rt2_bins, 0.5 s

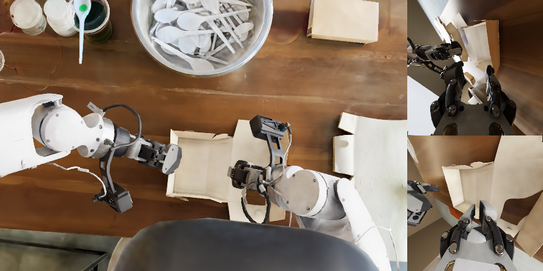R 275 -42 67, 19 57 -80, -3 -81 -59, 8. L 291 94 107, -9 -75 -66, 27 62 -74, 45. Camera 193 13 1047, 16 1 -99, 9 -100 0

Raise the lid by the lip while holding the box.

0 126 84 135 132 122 124 216 127 122 125 159 108 100 195
